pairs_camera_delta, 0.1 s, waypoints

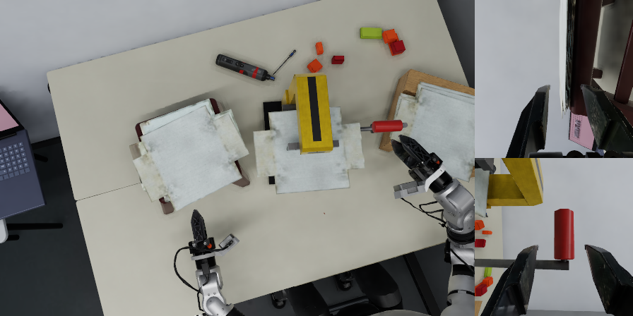R 351 -36 961, -67 -73 13, -1 -16 -99, 46. L -102 140 1099, -21 -97 14, 0 14 99, 32. Camera 1261, 0 -14 -99

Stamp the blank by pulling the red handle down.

R: position x=+4 y=-2 z=-5 rotation rx=+0.7 ry=-0.6 rz=+0.5 grip=+1 | L: position x=+0 y=+0 z=+0 rotation rx=+0.1 ry=+0.3 rz=+0.1 grip=+1
